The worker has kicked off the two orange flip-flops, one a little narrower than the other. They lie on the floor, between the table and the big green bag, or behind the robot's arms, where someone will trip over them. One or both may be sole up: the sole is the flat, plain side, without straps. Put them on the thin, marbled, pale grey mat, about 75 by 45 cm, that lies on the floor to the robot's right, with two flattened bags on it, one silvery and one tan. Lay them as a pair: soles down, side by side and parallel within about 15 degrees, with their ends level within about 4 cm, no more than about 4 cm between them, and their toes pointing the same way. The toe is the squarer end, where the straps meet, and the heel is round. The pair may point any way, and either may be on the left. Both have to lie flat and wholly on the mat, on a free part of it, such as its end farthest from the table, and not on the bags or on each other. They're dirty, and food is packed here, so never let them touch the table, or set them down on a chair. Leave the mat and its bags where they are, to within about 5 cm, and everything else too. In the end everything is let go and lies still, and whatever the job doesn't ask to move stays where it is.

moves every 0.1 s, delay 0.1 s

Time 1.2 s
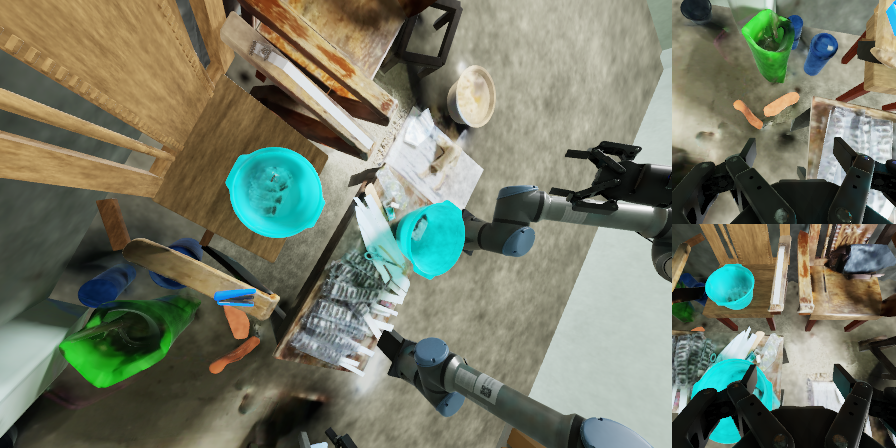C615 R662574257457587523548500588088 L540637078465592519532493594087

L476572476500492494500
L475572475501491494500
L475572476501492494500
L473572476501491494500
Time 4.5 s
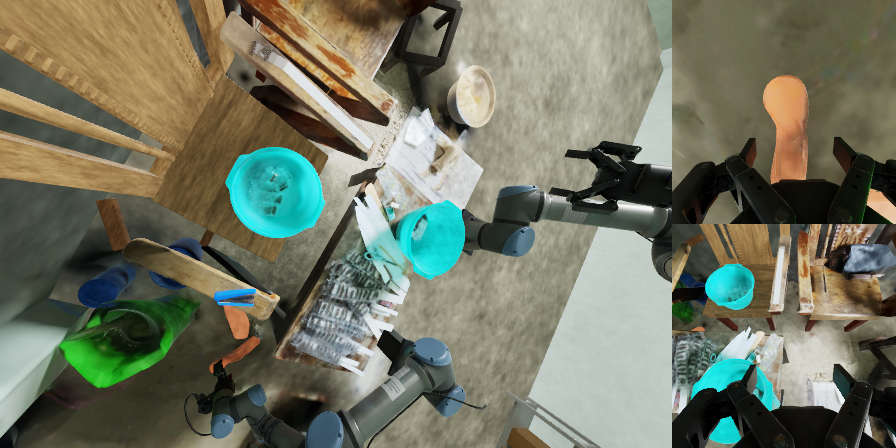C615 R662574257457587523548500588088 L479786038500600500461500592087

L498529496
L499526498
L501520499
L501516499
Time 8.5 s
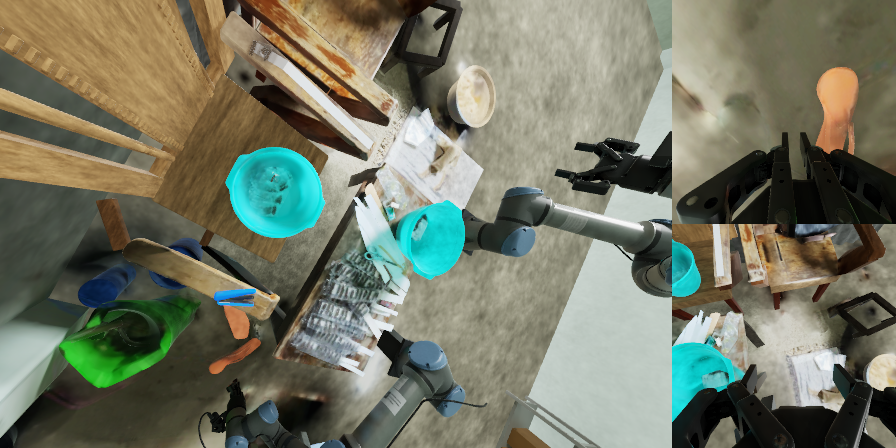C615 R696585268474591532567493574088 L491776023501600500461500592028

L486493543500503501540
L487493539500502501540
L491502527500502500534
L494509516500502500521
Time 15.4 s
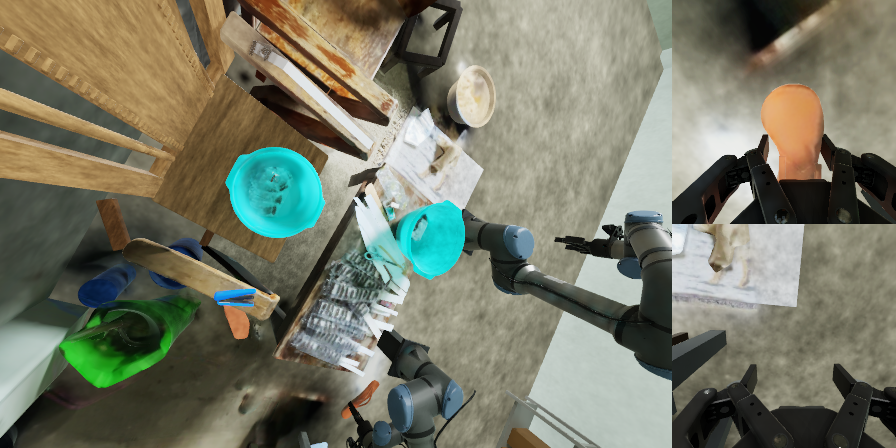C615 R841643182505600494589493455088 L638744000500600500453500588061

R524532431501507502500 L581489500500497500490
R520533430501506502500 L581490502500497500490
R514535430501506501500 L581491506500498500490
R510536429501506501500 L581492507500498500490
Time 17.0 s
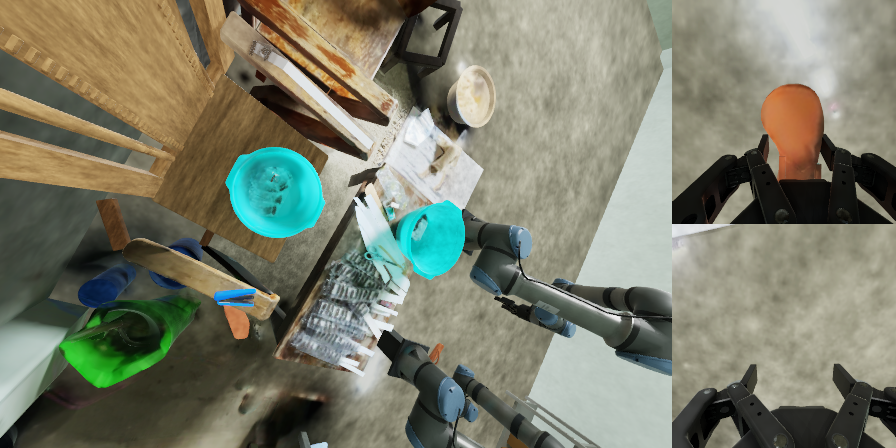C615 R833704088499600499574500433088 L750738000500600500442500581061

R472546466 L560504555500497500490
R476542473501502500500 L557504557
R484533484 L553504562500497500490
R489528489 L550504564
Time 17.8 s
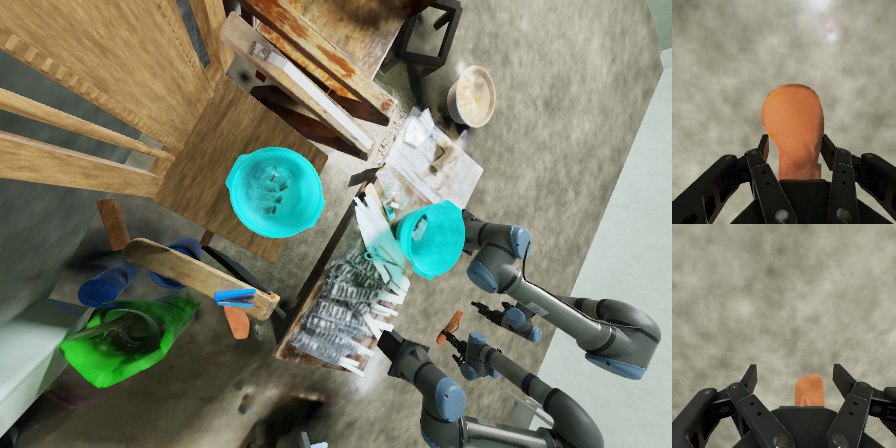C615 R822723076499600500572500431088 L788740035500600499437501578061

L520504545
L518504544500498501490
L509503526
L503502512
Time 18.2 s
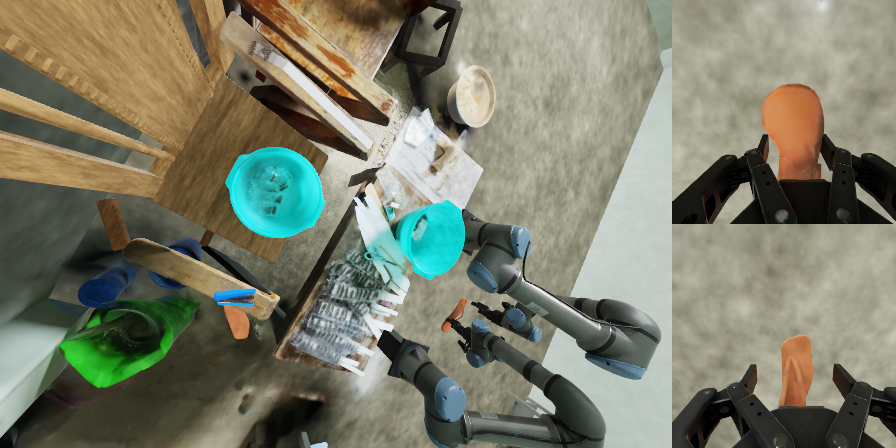C615 R823723076500600500572500431088 L795741050500600499436500577061

L498502500
L498502500
L498501500
L498501500
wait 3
R500508500
R500516499499500501500
R501527499
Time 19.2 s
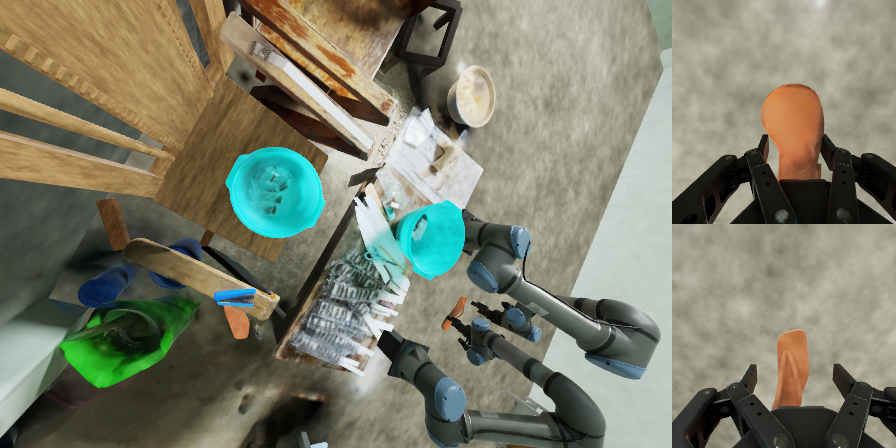C615 R823725076499600500573500431088 L794741050499600499436500577061

R501532498
R500534499
R499532499
R499527499
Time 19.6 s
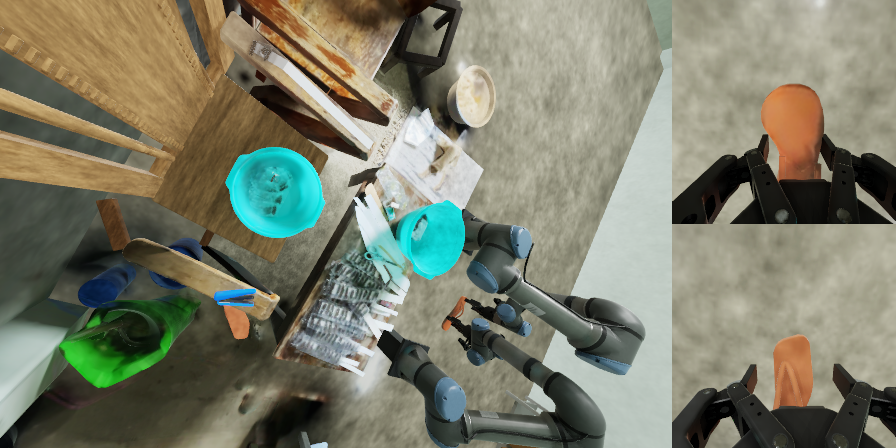C615 R823737076499600499573500431088 L794741050499600499436500577061

R499523499
R499517499
R498513500
R499507499
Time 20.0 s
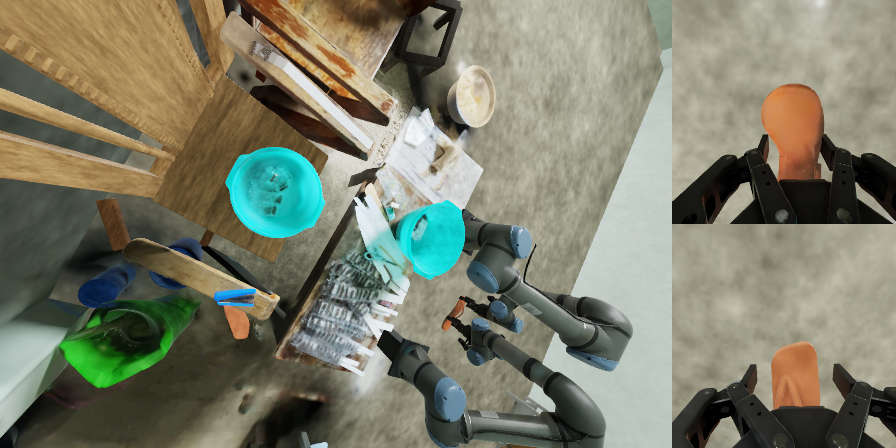C615 R823744076499600499573500431088 L794741050499600499436500577061

R499503499
hold
hold
hold
R499500500500500501460
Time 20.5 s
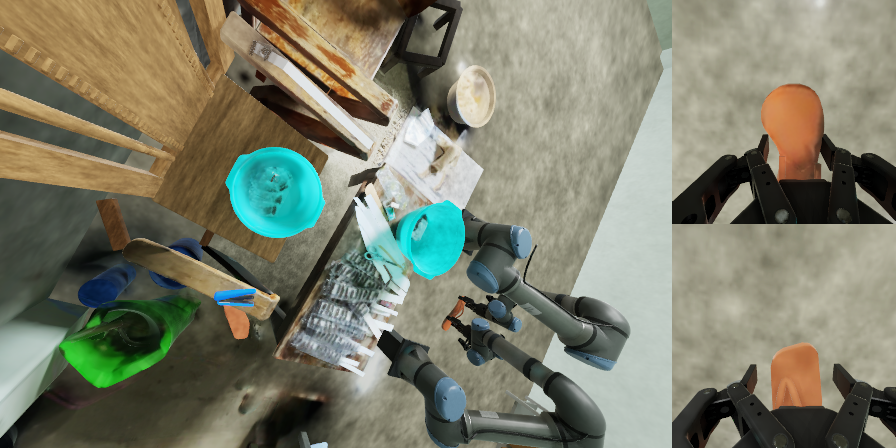C615 R823745076499600499573500431088 L794741050499600499436500577061

R500500500500500501460
R500500500500500500460
R501500500500500500460
R501500500500500500460
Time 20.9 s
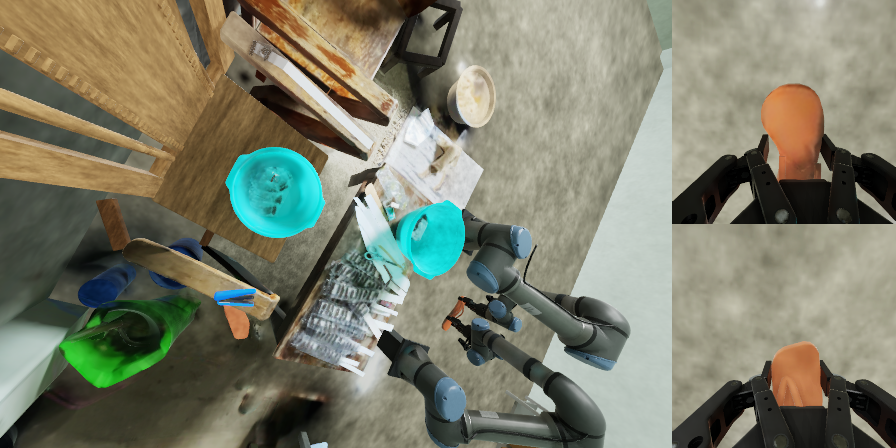C615 R822745076498600499572501431050 L794741050500600499436500577061

R500500500500500500460
R500500500500500500460
R501500500500500500460
R501500500
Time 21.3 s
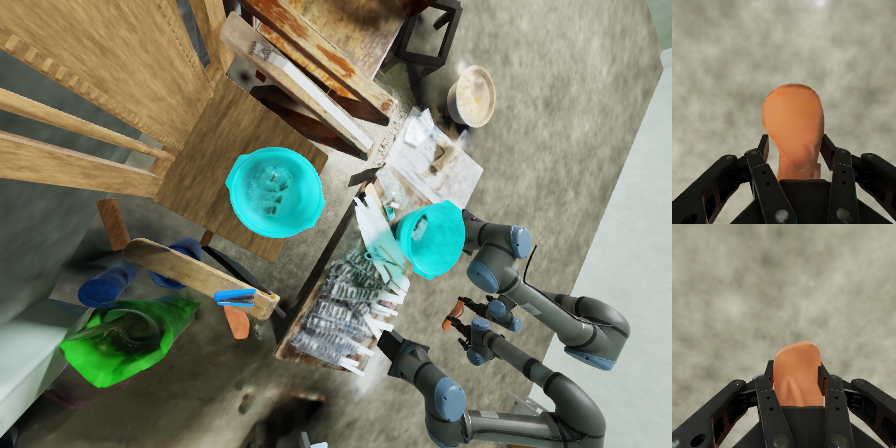C615 R822745076498600499572501431050 L794741050499600499436500577061

R500500500
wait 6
L500500500500500500527
L500500500500500500527
L500500500500500500527
L501500500500500499519
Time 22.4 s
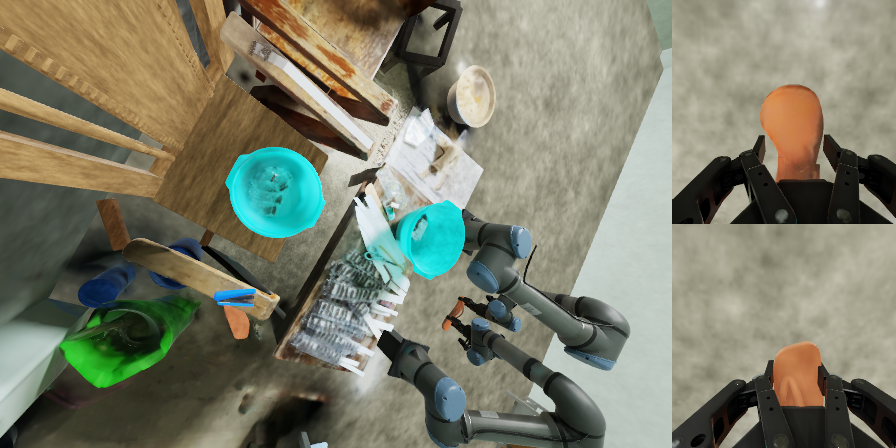C615 R823745075498600499573501431050 L794741050499600499436500577081

L501500500500500499507
hold
hold
hold
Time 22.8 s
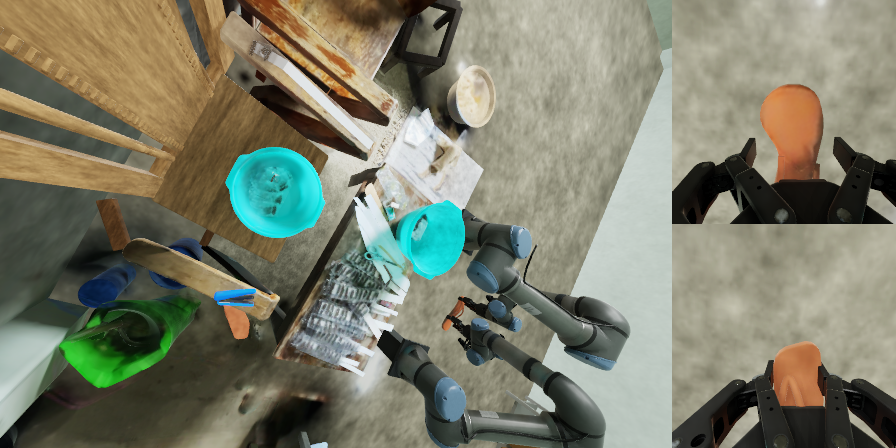C615 R822745076498600499573501431050 L794741050500600499436500577087

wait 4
R501512501
R502525501
R510536516500499500490
R518536531
R527528553499498500490
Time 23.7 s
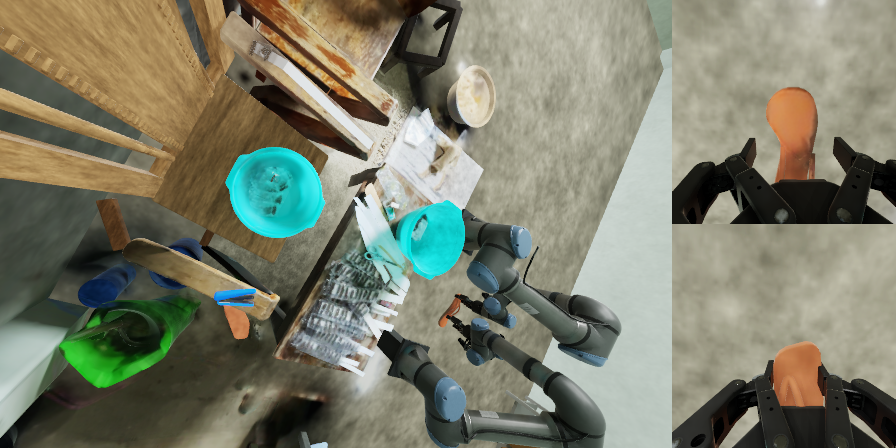C615 R825755080498600499573501432050 L794741050500600499436500577087

R529521563500498500490
R529512572500497500490 L491500485500503500500
R527509573500497499490 L483499470500506500500
R524504576 L470498451500509501500
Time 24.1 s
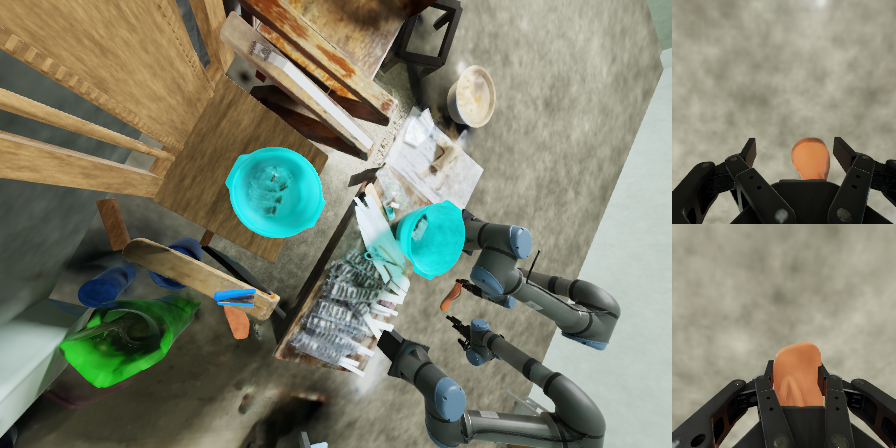C615 R836760105499600499575500434050 L791741046500600499438500579087

R522502576500497500490 L466496445499510500500
R518500577 L456495438499512500500
R518497577500497500490 L451495437499513500500
R515496577500497499490 L445495437499514500500
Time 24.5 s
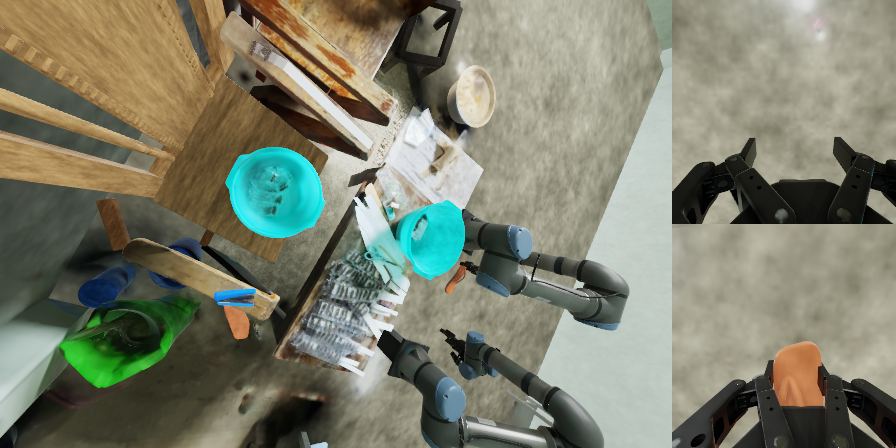C615 R842761132498600499577501437050 L777740025499600499450501587087

R515495577500496499490 L442495439499514500500
R513494578500496499490 L437495443499515500500
R512494578500497499490 L435494446499515500500
R511495578500497500490 L432495451499516500500
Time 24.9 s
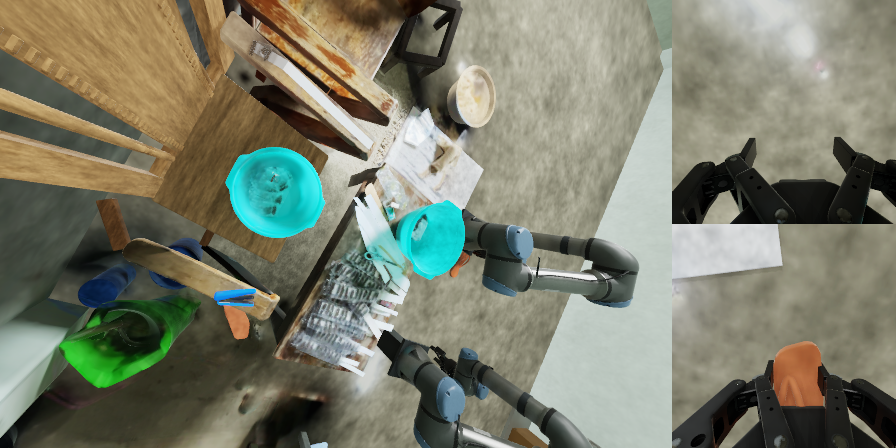C615 R847759161499600499580500441050 L754739003498600498467502594087

R512496578500497500490 L430495454499515500500
R513497578500496500490 L427495459499516501500
R513499578500496499490 L425495462499516501500
R515502578500496499490 L423496468499517501500
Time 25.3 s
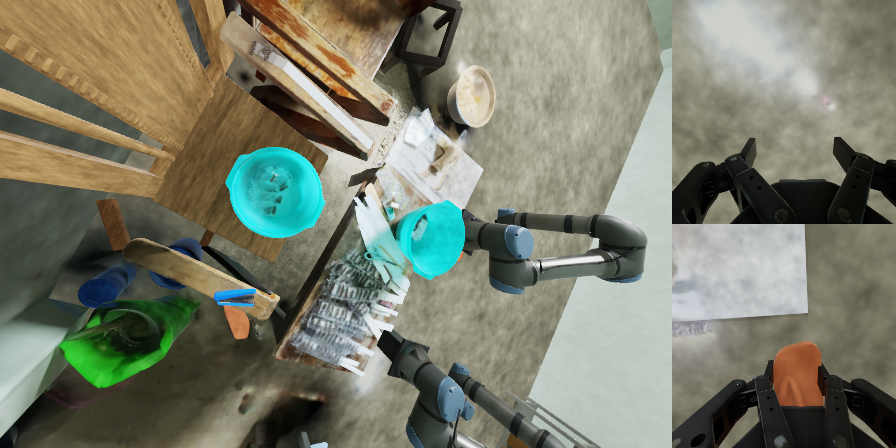C615 R851758189499600499583500444050 L728737000497600497487503599087

R517504578500497499490 L421497471499517500500
R518507577500497500490 L418498477500517501500
R518508577500497500490 L417499479500517501500
R518509577500497500490 L416500485500518502500
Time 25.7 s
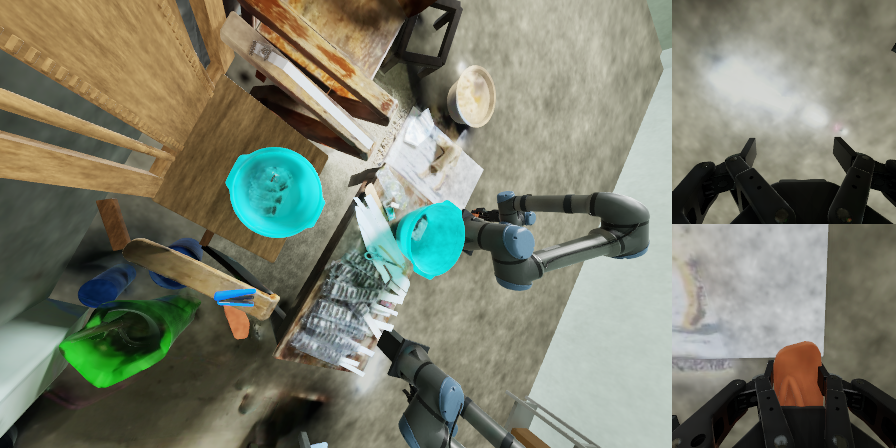C615 R857760217500600499585499448050 L699736000495600497508503600087

R517509577500497500490 L416501488499518501500
R516510576500497500490 L415503493500519501500
R514511577 L415505496500519501500
R512512577501498500490 L415507501500519502500
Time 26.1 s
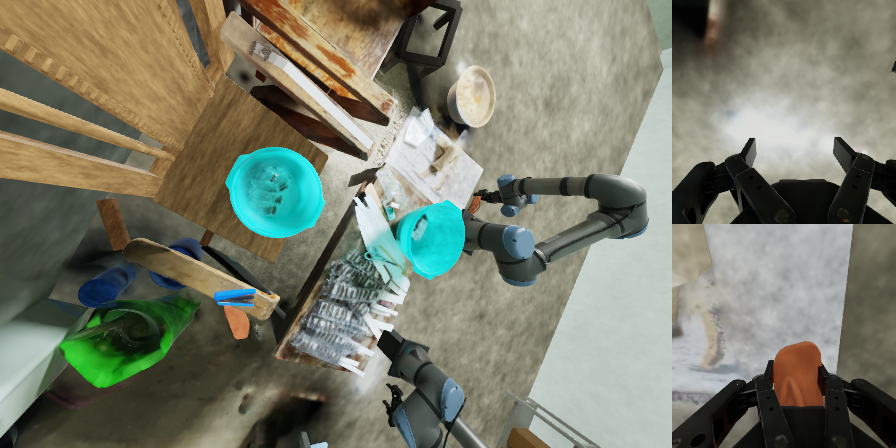C615 R863763245500600499587499451050 L668737000493600498531504595087

R511513578501497500490 L416508503500519502500
R508515573500497500490 L416509506500519501500
R506517570 L417510508501519501500
R503520557500499500490 L417512513501518501500
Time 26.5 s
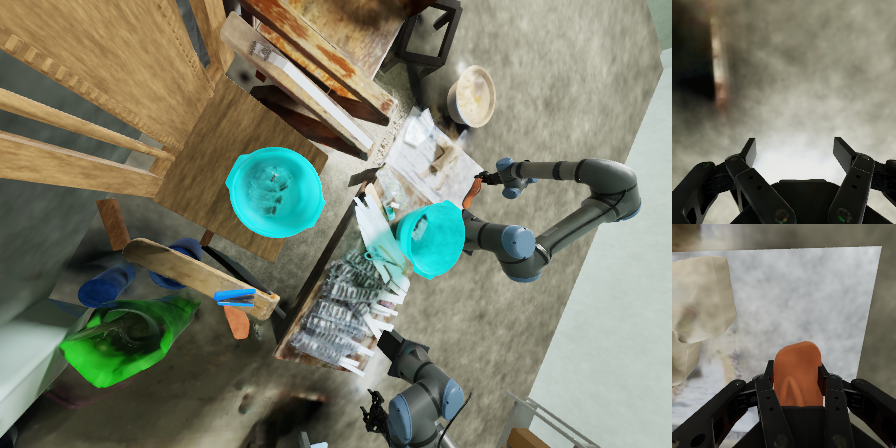C615 R866768272500600499589500454050 L638740000491600500553505585087

R502522548 L418514514501517501500
R500524529500499500490 L418514518501517501500
R499524519 L418514520501517501500
R499516506 L419513524501516501500
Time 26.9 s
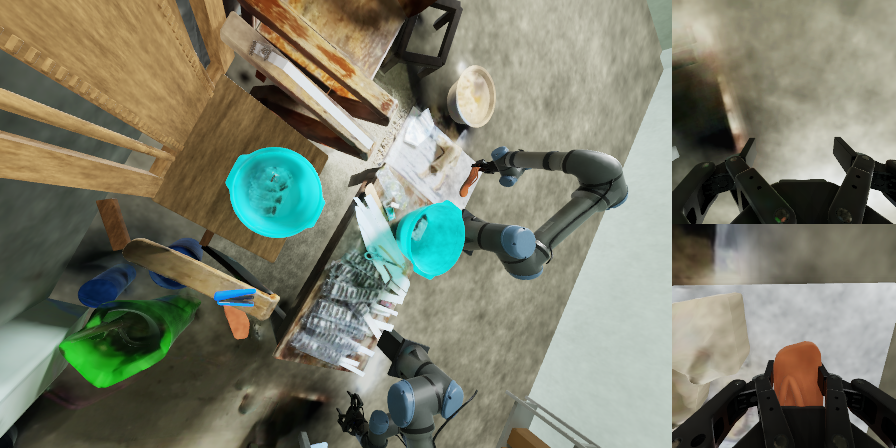C615 R867776285500600500589500455050 L608745000490599503570505571087

R500507503 L420513526501516501500
L422512530501515501500
L423511533501515501500
L425510538501513500500
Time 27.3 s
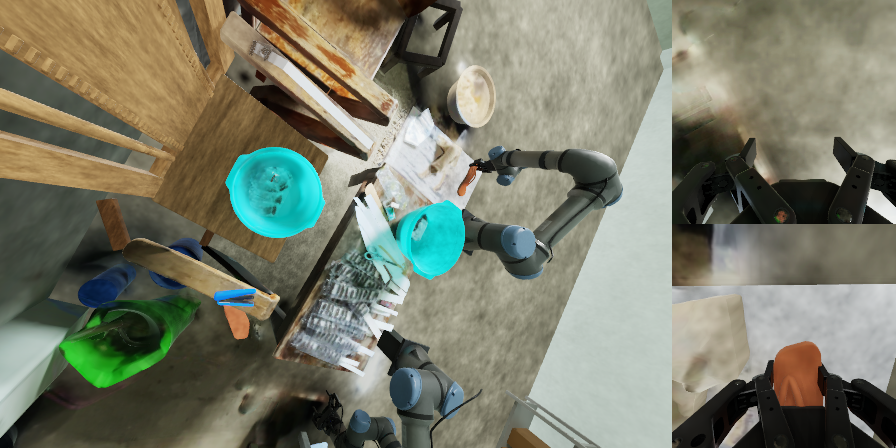C615 R866777286500600500589500455050 L580750000490599506583505556087

L426510540501513500500
L428509544501512500500
L430508547501512500500
L433506552502512500500
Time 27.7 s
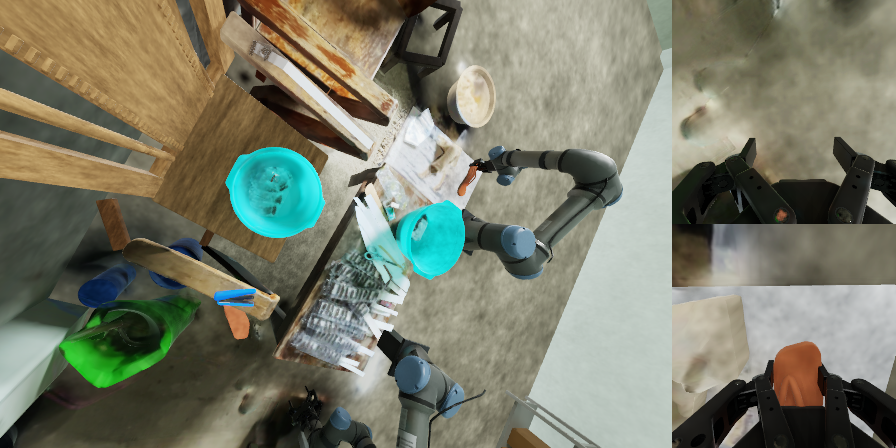C615 R867777286500600500589499455050 L550753010491599509591504541087

L435506554502512500500
L438505558501511500500
L441505560501510500500
L445505564501510500500
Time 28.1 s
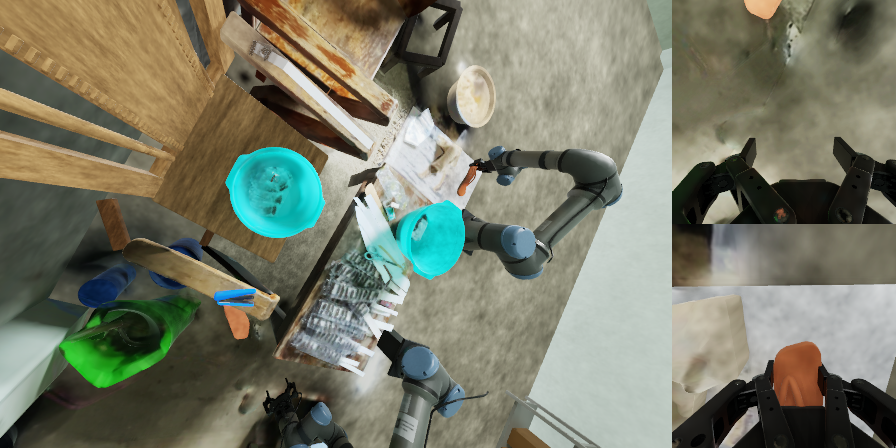C615 R867777286500600500589499455050 L530755028492599512596504529087

L447506566501510500500
L451507569501510499500
L454509571501509499500
L460513570501508499500
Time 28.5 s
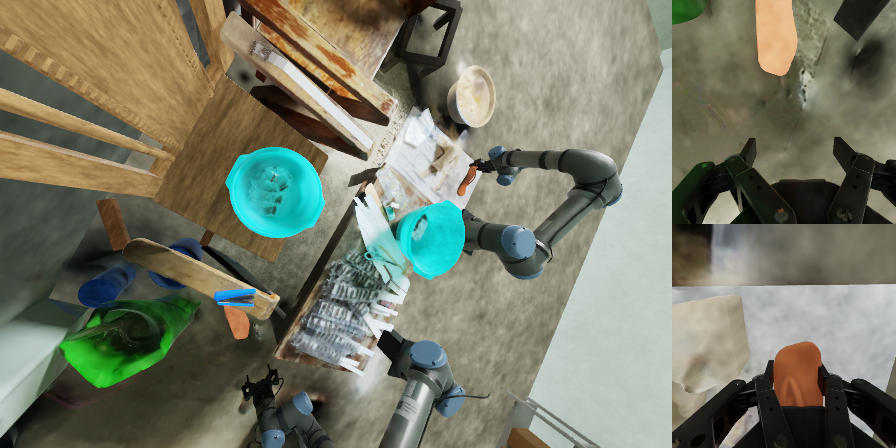C615 R867777286500600500589499455050 L511757052494599514598503517087

L464516569501508500500
L473522558500507500500
L480526549500505500500
L490529529
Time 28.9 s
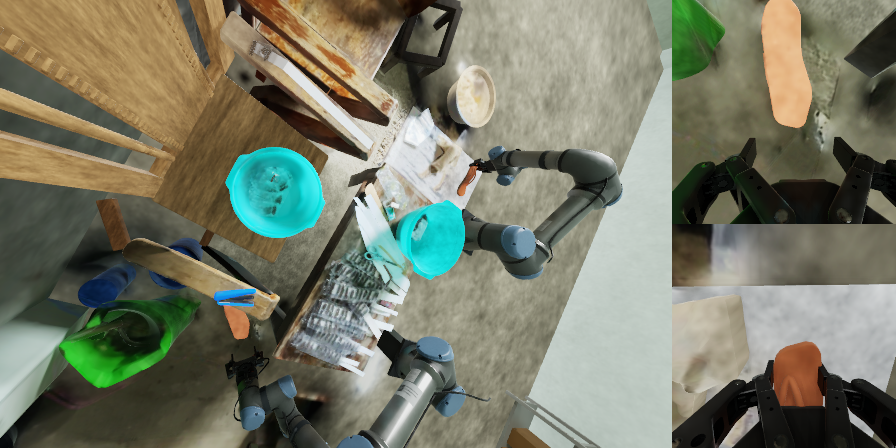C615 R867777286500600500589499455050 L500765074496599515600503508087

L496528517500501499500
L500518506
L500507503
hold
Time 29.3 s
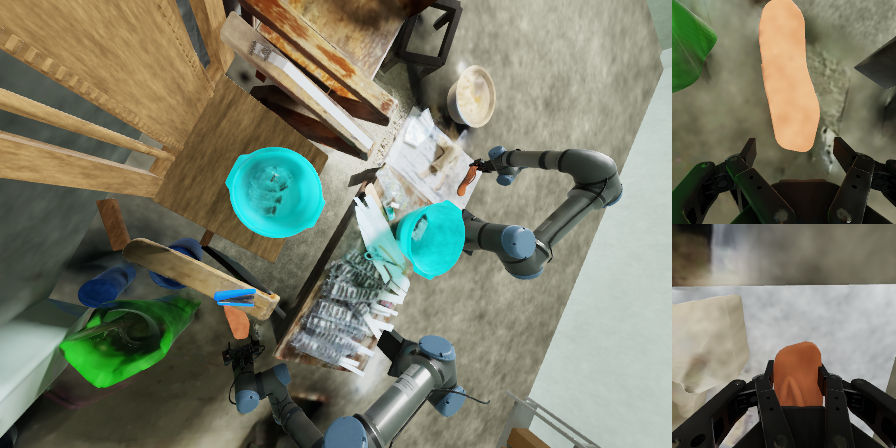C615 R867777286500600500589499455050 L499772078496599515600503508087

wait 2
R499508494497499502490 L501509498
R498516488495498504490 L502518495
R498528487494498504490 L501530497
R498533490496498503490 L500535500
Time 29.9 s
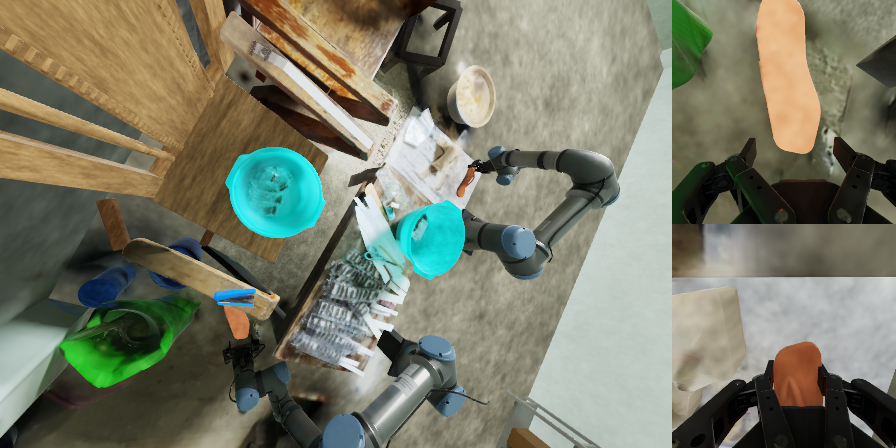C615 R866782282497600495590501456050 L500777077497599515600502508087

R498534495 L499534503
R498529497 L499530504
R498522498 L500522503
R499517499 L500518503
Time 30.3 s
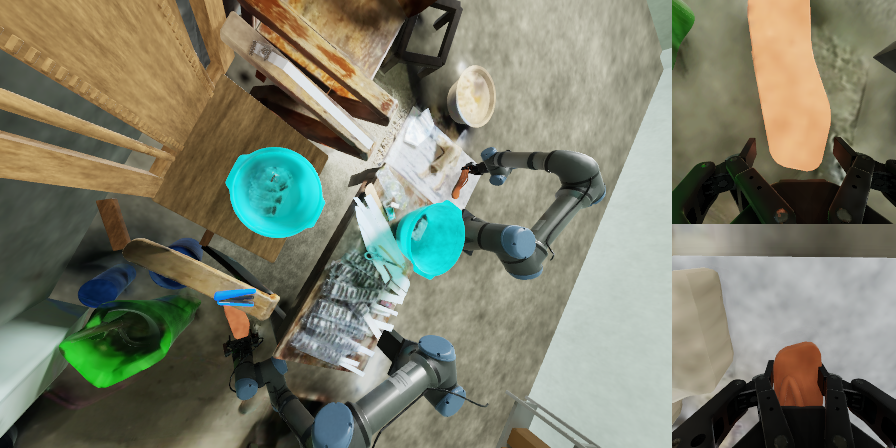C615 R865794281496600493590501457050 L499789078497599515600502508087

R499509499 L500509502
R500503500 L500504501
hold
hold
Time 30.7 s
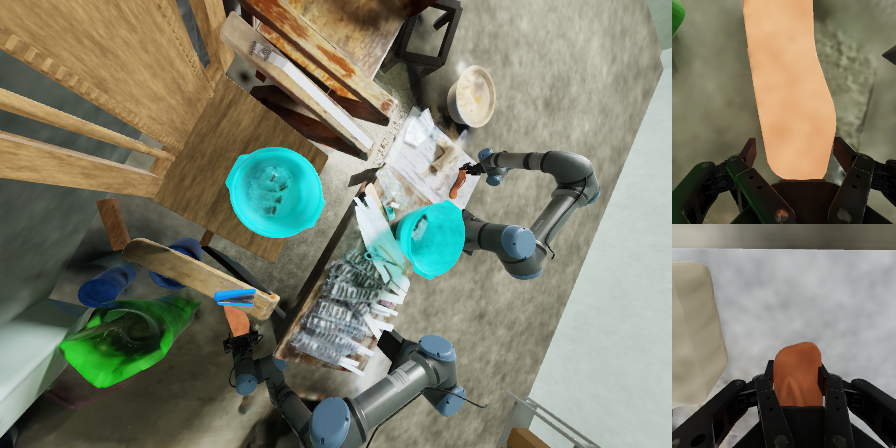C615 R865796280496600493590501457050 L500790078497599515600502508087

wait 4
R501500501500500500539 L500500500500501500460
R500500501500500500539 L500500500500501500460
R500500500500500500539 L500500500500501500460
R500500500500500500530 L500500500500500500460
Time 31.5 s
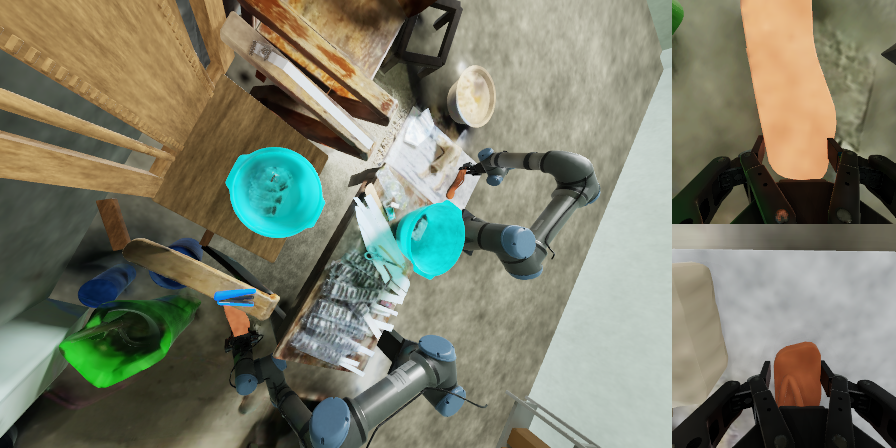C615 R865796281496600493590501457070 L500790078497599515600502507070

R500500500500500500517 L500500500500500500460
R500500500500500500505 L500500500500500500460
hold
hold
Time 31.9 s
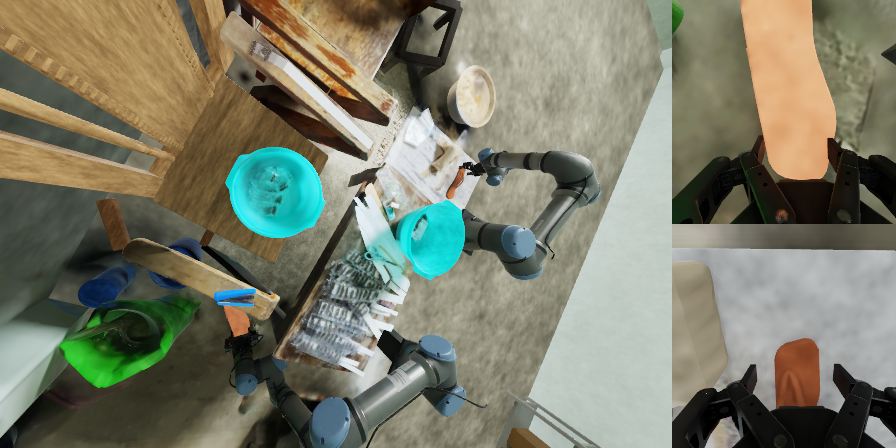C615 R865796281496600493590501457088 L500790078497599515600502507070

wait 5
R501487500 L499483498
R501474500 L499466496
R502455494499499501500 L503447474500498502490
R502447487498497501500 L507442454499496504490
R503448464494492505500 L516446430499494505490
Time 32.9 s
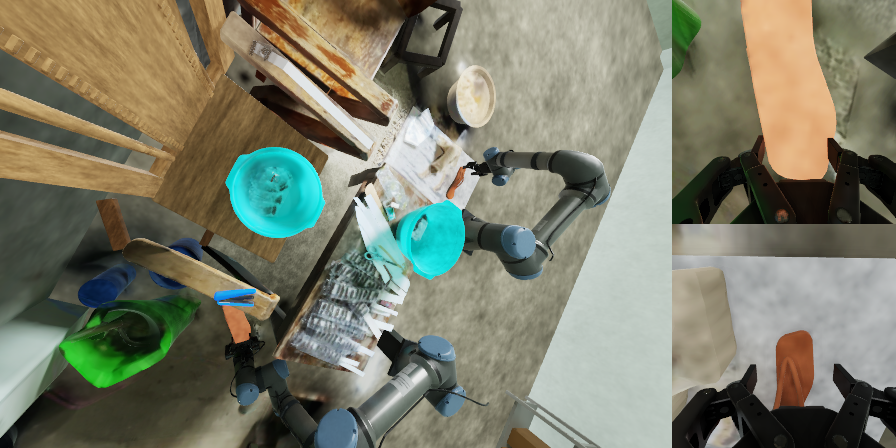C615 R866782279495600492591501458088 L501776071495599514600504509070

R503456445491487507500 L521452422498493506490
R503469427490483511500 L530460415498492506490
R501477423490482513500 L534462417497492507490
R498485420491481516500 L541465419497492506490
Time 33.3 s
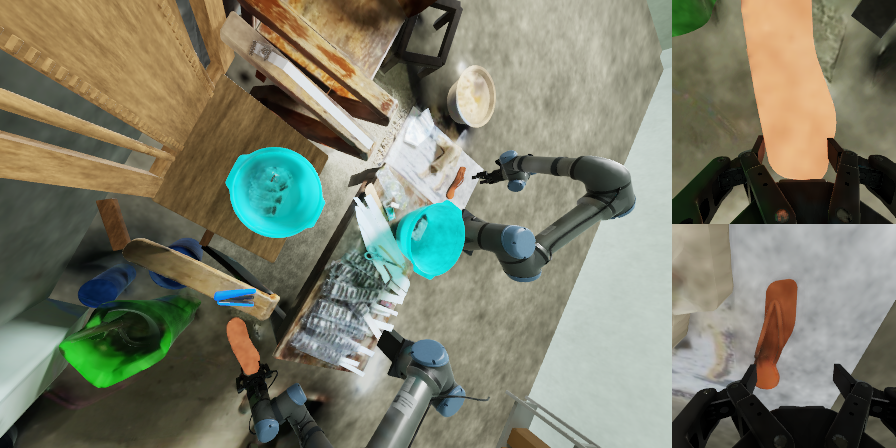C615 R867769256486597479597509475088 L511760042487598511598511518070

R496487420491481517500 L544465420496492506490
R494489420493480520500 L550466422495491506490
R494489420494480521500 L553467424494491506490
R493489421497480524500 L558468428494491505490
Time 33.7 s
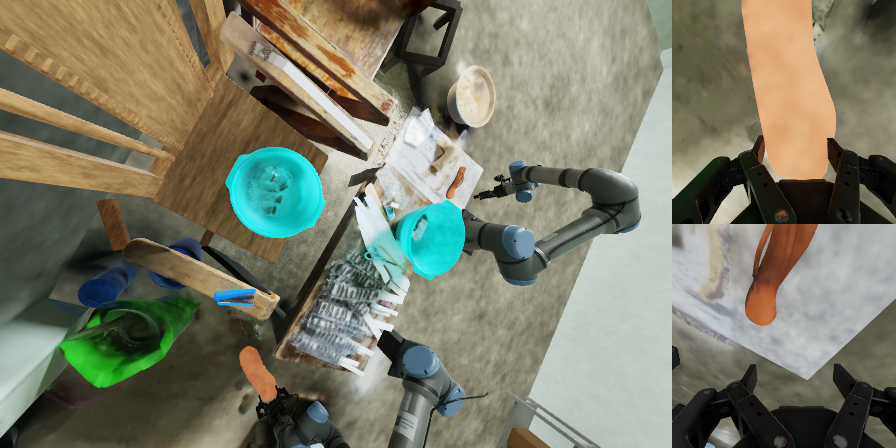C615 R865765227470588464595531498088 L529748013479598503594520527070

R491490421499481525500 L560468430493491505490
R489490423502482528500 L565469433493490504490
R487492423503482529500 L568470435492490504490
R487491426506483529500 L571470439491490503490
